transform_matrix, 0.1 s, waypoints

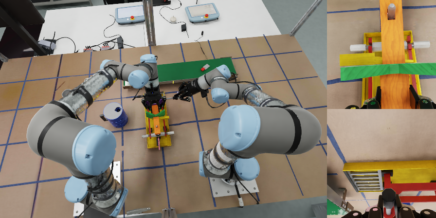R 449 -129 126, 1 72 -69, -100 1 0, 18. L 356 10 147, -51 0 -86, 0 100 0, 39. Camera -36 -11 1019, 42 -3 -91, -11 -99 -2
right matrix: -0.007 -1.000 0.006 0.449 -0.691 0.009 0.723 -0.129 -0.723 0.000 -0.691 0.126; gripper: 0.018
left matrix: -0.861 -0.001 -0.508 0.356 0.002 1.000 -0.004 0.010 0.508 -0.004 -0.861 0.147; gripper: 0.039

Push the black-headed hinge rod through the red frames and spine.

right matrix: -0.002 -1.000 -0.008 0.448 -0.687 -0.004 0.726 -0.113 -0.726 0.007 -0.687 0.126; gripper: 0.000
left matrix: -0.862 -0.002 -0.508 0.356 0.000 1.000 -0.005 0.010 0.508 -0.005 -0.862 0.147; gripper: 0.000
